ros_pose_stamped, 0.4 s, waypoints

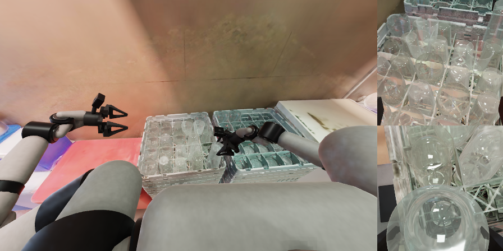R 395 -92 903, 5 58 -82, 99 -11 -2, 59. L 453 336 1050, 30 -86 -40, -94 -34 1, 89. Base. Camera 64 61 1410, 70 -1 -71, -2 -100 0
right_pose: {position: {x: 0.3948, y: -0.0920, z: 0.9034}, orientation: {x: -0.712, y: -0.633, z: -0.219, w: 0.210}}
right_gripper: {position: 0.0594}
left_pose: {position: {x: 0.4534, y: 0.3359, z: 1.0500}, orientation: {x: 0.685, y: -0.481, z: 0.445, w: 0.318}}
left_gripper: {position: 0.0892}
base: {forward: 0.0000, left: 0.0000, turn_left: 0.000}

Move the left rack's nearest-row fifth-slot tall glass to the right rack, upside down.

right_pose: {position: {x: 0.3920, y: -0.0937, z: 0.9859}, orientation: {x: -0.713, y: -0.631, z: -0.217, w: 0.215}}
right_gripper: {position: 0.0178}
left_pose: {position: {x: 0.4545, y: 0.3381, z: 1.0508}, orientation: {x: 0.686, y: -0.479, z: 0.447, w: 0.316}}
left_gripper: {position: 0.0891}
base: {forward: -0.0001, left: -0.0002, turn_left: 0.000}
